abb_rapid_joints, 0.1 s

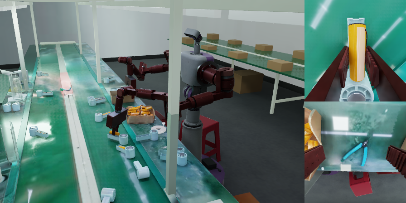R joints 157 -40 -127 -107 84 129 45, 377 -402 131, -1 -2 -100, 4 -100 2, 92. L joints 6 83 3 -65 -84 72 -10, 627 81 51, 14 -16 -98, -76 -65 0, 21. Camera 943 1677 857, -32 -88 -34, -94 34 0
T_ROB_R: MoveAbsJ [156.5,-39.5,-126.6,-107.1,83.6,128.6,45.2], vmax, fine, tool0;
T_ROB_R: g_MoveTo 92.0;
T_ROB_L: MoveAbsJ [5.8,83.3,3.2,-64.7,-84.3,72.3,-9.6], vmax, fine, tool0;
T_ROB_L: g_MoveTo 21.1;

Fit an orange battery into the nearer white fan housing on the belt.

T_ROB_R: MoveAbsJ [156.5,-39.8,-126.7,-107.2,83.5,128.5,45.4], vmax, fine, tool0;
T_ROB_L: MoveAbsJ [6.0,83.3,3.4,-64.7,-84.1,72.0,-9.6], vmax, fine, tool0;
T_ROB_L: g_MoveTo 0.0;
